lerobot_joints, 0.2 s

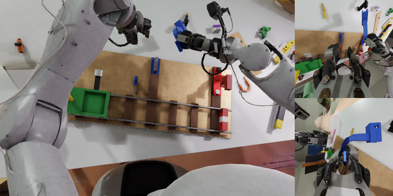R joints -39 -54 30 -83 11 6 28, 526 -20 167, 46 76 -45, 30 -62 -73, 13. L joints 30 -66 -47 -73 17 32 -81, 518 108 195, 11 -43 -89, 4 -90 44, 24. Camera 155 195 868, 23 -14 -96, -3 -99 14
{"right_j1.pos": -39.2, "right_j2.pos": -54.3, "right_j3.pos": 30.1, "right_j4.pos": -83.5, "right_j5.pos": 10.5, "right_j6.pos": 5.5, "right_j7.pos": 28.0, "right_grip.pos": 11, "left_j1.pos": 29.6, "left_j2.pos": -65.6, "left_j3.pos": -47.2, "left_j4.pos": -73.2, "left_j5.pos": 16.8, "left_j6.pos": 32.1, "left_j7.pos": -81.0, "left_grip.pos": 20}

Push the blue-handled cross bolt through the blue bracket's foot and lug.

{"right_j1.pos": -35.9, "right_j2.pos": -50.2, "right_j3.pos": 30.1, "right_j4.pos": -87.1, "right_j5.pos": 8.2, "right_j6.pos": 10.8, "right_j7.pos": 30.2, "right_grip.pos": 0, "left_j1.pos": 30.8, "left_j2.pos": -62.6, "left_j3.pos": -42.6, "left_j4.pos": -80.3, "left_j5.pos": 20.7, "left_j6.pos": 23.4, "left_j7.pos": -80.1, "left_grip.pos": 19}
